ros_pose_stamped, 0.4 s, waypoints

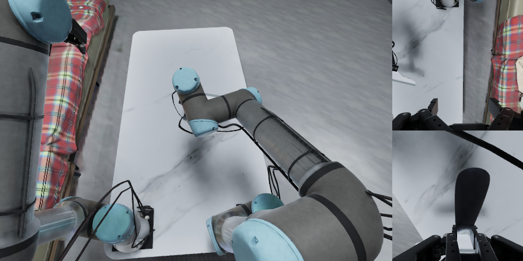R 418 -53 235, 38 -15 -91, 29 96 -3, 26. L 378 306 568, 29 0 -96, 0 100 0, 88. Camera -138 -11 961, 52 -3 -85, -7 -100 -1
right_pose: {position: {x: 0.4182, y: -0.0528, z: 0.2352}, orientation: {x: 0.140, y: 0.967, z: -0.047, w: 0.205}}
right_gripper: {position: 0.0256}
left_pose: {position: {x: 0.3777, y: 0.3062, z: 0.5683}, orientation: {x: 0.000, y: 0.989, z: 0.002, w: 0.148}}
left_gripper: {position: 0.0876}

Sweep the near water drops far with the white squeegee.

right_pose: {position: {x: 0.4126, y: -0.0386, z: 0.2308}, orientation: {x: 0.131, y: 0.972, z: -0.040, w: 0.190}}
right_gripper: {position: 0.0005}
left_pose: {position: {x: 0.3784, y: 0.3058, z: 0.5687}, orientation: {x: 0.000, y: 0.989, z: 0.002, w: 0.148}}
